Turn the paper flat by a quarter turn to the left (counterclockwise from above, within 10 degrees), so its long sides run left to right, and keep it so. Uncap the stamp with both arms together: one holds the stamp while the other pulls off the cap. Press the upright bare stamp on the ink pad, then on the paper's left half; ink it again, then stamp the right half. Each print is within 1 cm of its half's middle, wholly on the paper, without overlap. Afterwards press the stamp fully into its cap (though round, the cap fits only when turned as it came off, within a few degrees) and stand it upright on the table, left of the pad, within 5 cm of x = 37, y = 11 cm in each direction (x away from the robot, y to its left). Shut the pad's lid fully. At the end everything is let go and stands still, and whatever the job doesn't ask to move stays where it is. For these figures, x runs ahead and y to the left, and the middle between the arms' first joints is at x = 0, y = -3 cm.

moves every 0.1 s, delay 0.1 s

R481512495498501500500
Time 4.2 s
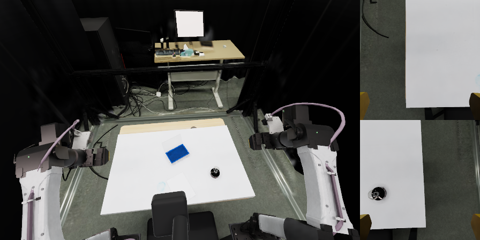C548 R587636346498588547600499506094 L408640326502589545600494506094

R462524490497502500500
R450530485497504501500
R452527483498508501500
R455527484499511501494
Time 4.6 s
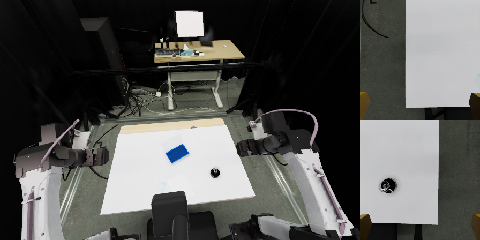C548 R570647341495591541599500513094 L408640326502589545600494506094

R455528486499513501494
R455529486499514501494
R456529488499514501500
R455530489499514501500
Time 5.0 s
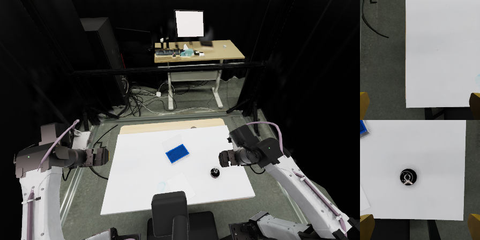C548 R552657335496593537599500511087 L408640326502589545600494506094

R454533490498514501500
R453533490498513501495
R452533490498513501495
R451533489498512501495
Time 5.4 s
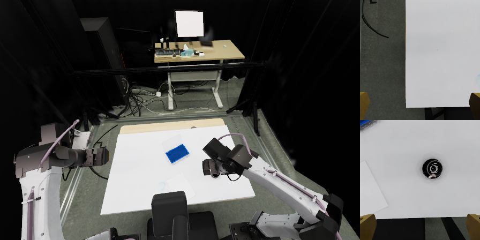C548 R535669329499595532600499506082 L408640326502589545600494506094

R451533489498511501500
R450533489498511501500
R448531490499510502500
R444527491500510503495
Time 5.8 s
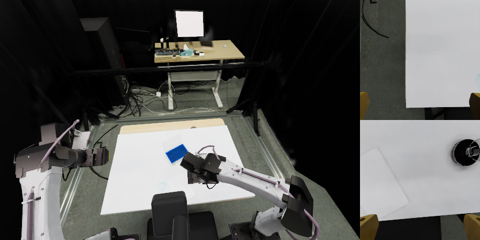C548 R519684323504597525600496501080 L408640326502589545600494506094

R441523492500509505495
R440523492500509505495
R439525491499508505500
R457515494499507505500
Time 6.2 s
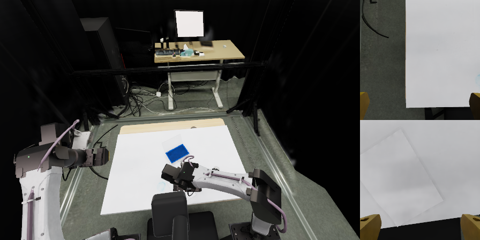C548 R501695319506597523600495497074 L408640326502589545600494506094

R475504498500506505500
R487493502501505505500
R488491504502504505500
R490493504502503504500
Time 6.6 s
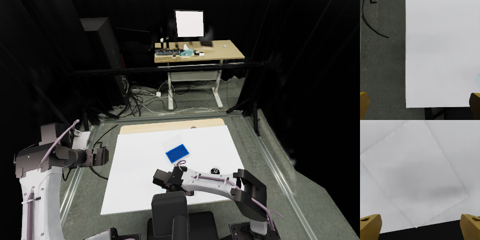C548 R497698317505597522600496493074 L408640326502589545600494506094

R491493504501502503500
R493495503501501502500
R496498502
hold
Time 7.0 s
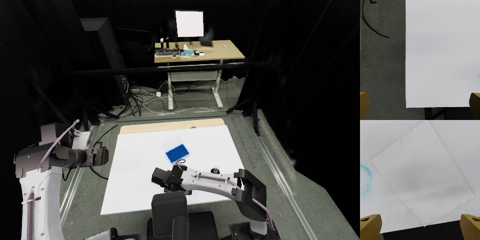C548 R495696318502597523600500492074 L408640326502589545600494506094

hold
hold
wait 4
R496507512496498501500
R491513524491496501500
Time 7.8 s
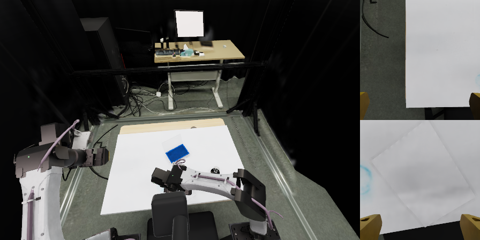C548 R494696318502597523600500492074 L408640326502589545600494506094

R492514522491495500500
R492516525489493500495
R488516525487491501495
R489512519489492501500
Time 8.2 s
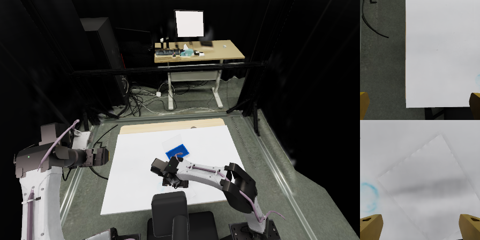C548 R490701328501599513600500494069 L408640326502589545600494506094

R492516521488491501500
R491515520488491501500
R489513520489492503500
R495517512492493502500
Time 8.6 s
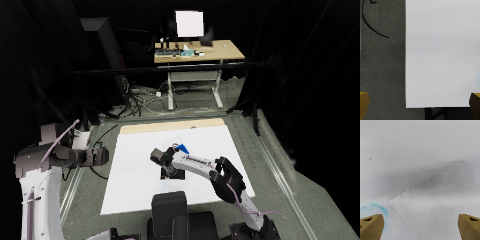C548 R487707336502600503600499499069 L408640326502589545600494506094

R496518504494494502500
R497516500496495501500
R498514500497497501500
R498511501498498502500
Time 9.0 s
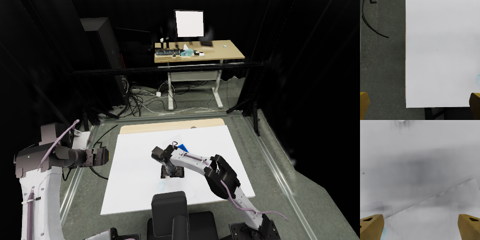C548 R486712337502600498600498502069 L408640326502589545600494506094

R499509501498498502500
R502511499
R504513498497498499500
R506514497497499499500
